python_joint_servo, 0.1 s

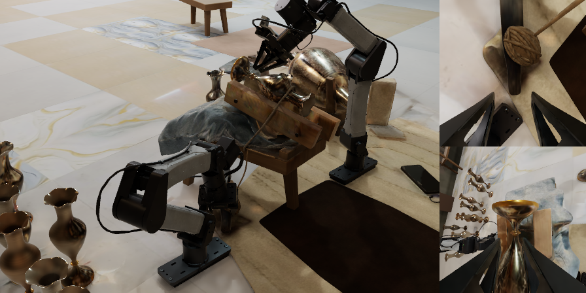R joints 68 92 129 -83 12 57, 166 -34 419, 45 55 -71, 23 -84 -50, 36. L joints -72 39 28 -60 -3 -28, 51 214 77, 14 -30 -94, -71 -70 12, 59. Camera -745 899 851, 67 -57 -47, -65 -76 0
right.servo_j([1.190, 1.612, 2.259, -1.454, 0.216, 1.001])
right.gripper.move(0.036)
left.servo_j([-1.265, 0.673, 0.488, -1.048, -0.045, -0.482])
left.gripper.move(0.059)

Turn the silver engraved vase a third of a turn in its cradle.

right.servo_j([1.201, 1.673, 2.295, -1.499, 0.260, 1.001])
left.servo_j([-1.311, 0.717, 0.402, -0.911, -0.085, -0.549])
left.gripper.move(0.058)
